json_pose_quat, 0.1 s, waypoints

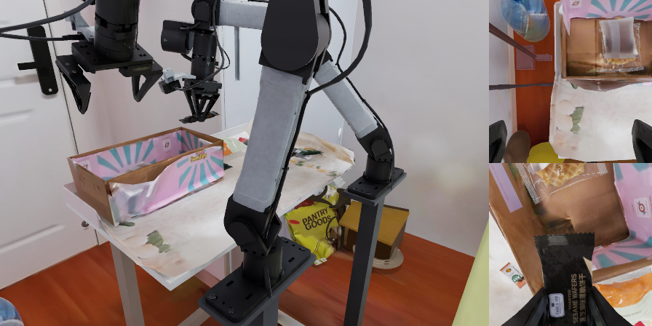R 372 35 169, 5 15 -99, 95 -30 0, 32. L 274 306 271, 43 0 -90, 0 -100 0, 98. Camera -276 573 401, 62 -68 -40, -74 -67 -1
{"right": {"position": [0.372, 0.035, 0.169], "rotation": [0.045, -0.805, -0.589, -0.065], "gripper": 0.032}, "left": {"position": [0.274, 0.306, 0.271], "rotation": [0.002, 0.975, 0.000, 0.222], "gripper": 0.098}}

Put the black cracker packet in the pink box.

{"right": {"position": [0.399, 0.070, 0.141], "rotation": [0.040, -0.751, -0.653, -0.093], "gripper": 0.027}, "left": {"position": [0.274, 0.305, 0.270], "rotation": [0.000, 0.975, 0.000, 0.222]}}
